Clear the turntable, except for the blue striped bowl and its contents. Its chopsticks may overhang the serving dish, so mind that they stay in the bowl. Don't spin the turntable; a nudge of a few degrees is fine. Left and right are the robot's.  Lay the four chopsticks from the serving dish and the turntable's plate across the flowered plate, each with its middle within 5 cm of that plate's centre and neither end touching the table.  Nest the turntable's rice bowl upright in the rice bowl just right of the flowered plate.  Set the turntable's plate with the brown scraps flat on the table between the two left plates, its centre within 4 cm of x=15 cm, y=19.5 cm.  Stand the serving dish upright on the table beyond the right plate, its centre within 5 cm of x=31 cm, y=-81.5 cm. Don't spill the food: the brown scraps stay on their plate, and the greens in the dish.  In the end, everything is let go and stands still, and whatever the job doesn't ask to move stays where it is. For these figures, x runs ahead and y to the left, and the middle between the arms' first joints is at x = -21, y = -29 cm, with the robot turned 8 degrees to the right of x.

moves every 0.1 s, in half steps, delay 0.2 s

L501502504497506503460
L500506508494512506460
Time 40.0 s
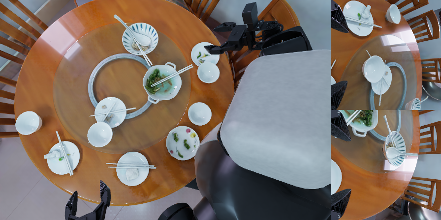C579 R547657366429558540548498588092e623648274 L427657211467558575592503538093e529639157

L501514518486526514460
L501520527480536520460e474464449
L503526534475544523475e462458439
L504532533472548526485
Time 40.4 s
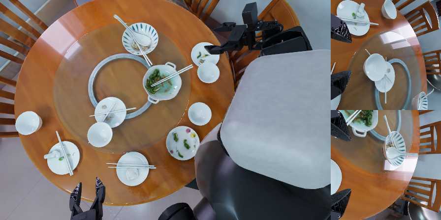C579 R547657366429558540548498588092e623648274 L426658214472560575596513525052e526637154

L501532535472550526494
L501532535473550524500
L501528535473550527500
L500530534473550527500
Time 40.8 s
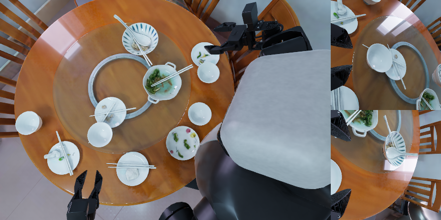C579 R547657366429558540548498588092e623648274 L426664222485571569592535484033e515630144

L500528534472550526500
L499528535472550526500
L499526538473550527500
L499526538473550527500
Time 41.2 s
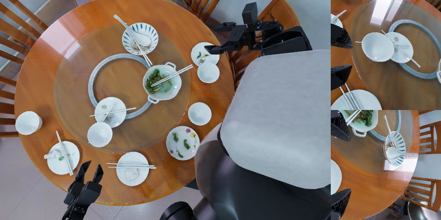C579 R547657366429558540548498588092e623648274 L426669228492580559575544450033e502625141

L500524537473550527500
L499522535473550527500
L499522533477542523500
L499522530482534518500
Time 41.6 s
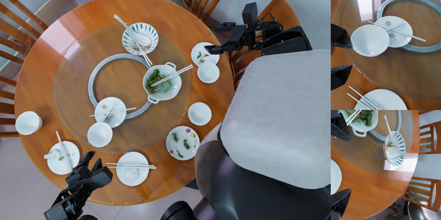C579 R547657366429558540548498588092e623648274 L426674236493590543538542418033e485617142

L501526521489520511500
L499528516496510504500
L499518507
L499506501
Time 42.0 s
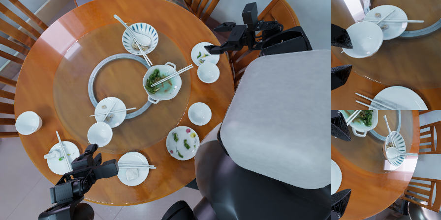C579 R547657366429558540548498588092e623648274 L426679241492593537521538410033e476612144

hold
hold
L499510504
L499522510
L500534511
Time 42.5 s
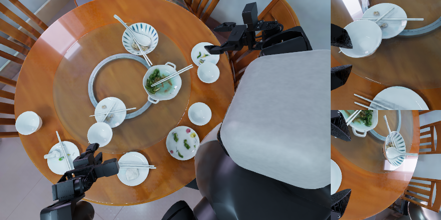C579 R547657366429558540548498588092e623648274 L425680241492593537521538410033e475612145

L500538514
L500536511
L499530510
L499516507499500501467
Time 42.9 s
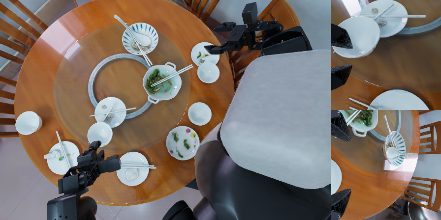C579 R547657366429558540548498588092e623648274 L425687244492593537521538410033e473613146

L499506501499500501467
L500500500500500500476
L500498500500500500494
hold
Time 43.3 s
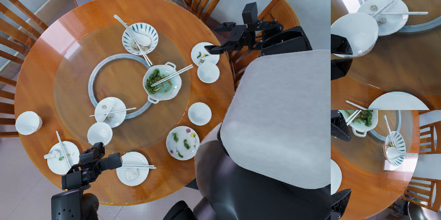C579 R547657366429558540548498588092e623648274 L425689245491593536521538410005e472614148

hold
hold
L503490497
L506480497
L507466496
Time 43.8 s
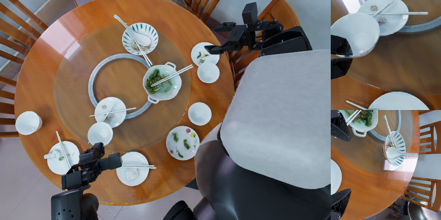C579 R547657366429558540548498588092e623648274 L425689244492593536521537409003e473613147

L508456494
L506460494
L504468496
L504484499
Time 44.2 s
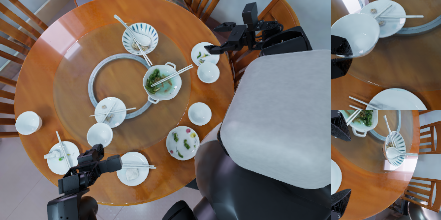C579 R547657366429558540548498588092e623648274 L427682243492593536520537409003e474612145

L501492501
hold
hold
hold
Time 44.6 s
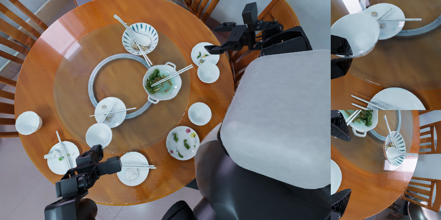C579 R547657366429558540548498588092e623648274 L427680242491593536520537409003e475612145

hold
L513500507501506499497
L524500510500510500497
L552498521500524500497
L576496531500536500497
L605496542500550500497
L620494549500558500497
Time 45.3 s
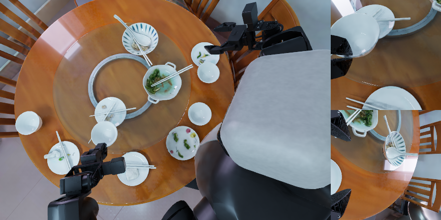C579 R547657366429558540548498588092e623648274 L435680245496593537510537408003e473611145

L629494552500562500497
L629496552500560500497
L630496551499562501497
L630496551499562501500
